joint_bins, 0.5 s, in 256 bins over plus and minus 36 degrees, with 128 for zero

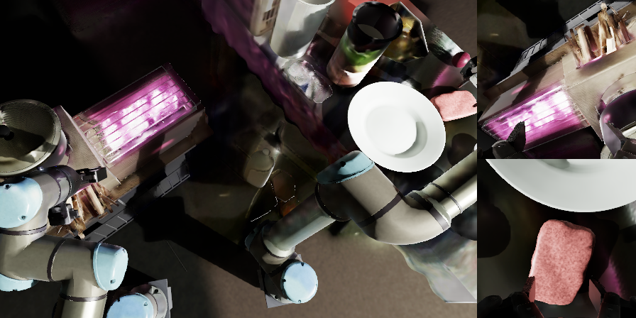R joints 28 -66 40 -77 -92 10, 424 -797 497, 7 -20 -98, 95 32 0, 64. L joints 72 -126 112 -103 -83 -14, 372 300 425, 46 -1 -89, 3 100 0, 87. Camera 73 1 1214, 33 -13 -94, -17 -98 8

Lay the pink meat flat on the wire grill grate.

129 127 135 123 124 146 254 128 128 128 128 128 128 255
